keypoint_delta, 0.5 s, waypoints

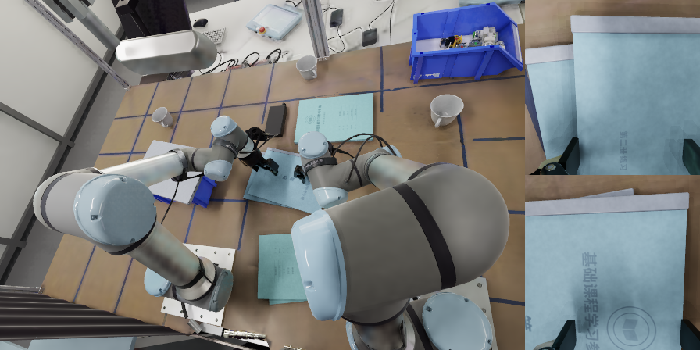R -121 906 399, -13 99 6, 90 15 -41, 88. L -306 907 484, 14 99 -6, 90 -15 -41, 88. Camera 927, -30 84 44, 94 34 0

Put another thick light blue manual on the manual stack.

R498449502499498500498500500 L501449500498499501506500499
